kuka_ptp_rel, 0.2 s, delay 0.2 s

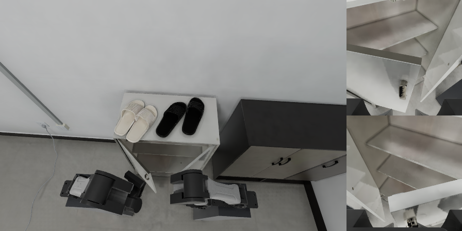R joints 93 138 17 62 49 51, 94 -100 -106, 74 38 -56, 46 -89 1, 37. L joints -102 129 16 47 -52 -61, 64 107 -87, 72 -41 -56, -49 -87 0, 37. Camera -112 -47 908, 52 1 -85, 5 -100 2

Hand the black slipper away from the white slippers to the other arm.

R: PTP_REL {A1 2.04, A2 -6.26, A3 -1.79, A4 -6.66, A5 0.81, A6 2.74}
R: GRIP(37.9)
L: PTP_REL {A1 0.00, A2 0.00, A3 0.00, A4 0.00, A5 0.05, A6 0.00}
L: GRIP(37.8)
